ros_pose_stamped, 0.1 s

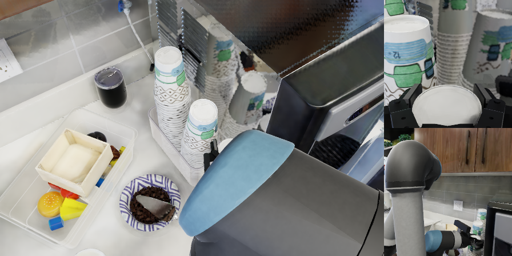R 440 -305 223, 87 -43 -26, -44 -90 0, 54. Camera 145 -5 895, 46 -32 -83, -57 -82 0
pose: {position: {x: 0.4401, y: -0.3054, z: 0.2231}, orientation: {x: 0.773, y: -0.182, z: 0.592, w: 0.136}}
gripper: {position: 0.0543}

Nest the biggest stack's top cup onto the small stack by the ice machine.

pose: {position: {x: 0.4401, y: -0.3066, z: 0.1981}, orientation: {x: 0.773, y: -0.182, z: 0.592, w: 0.137}}
gripper: {position: 0.0541}
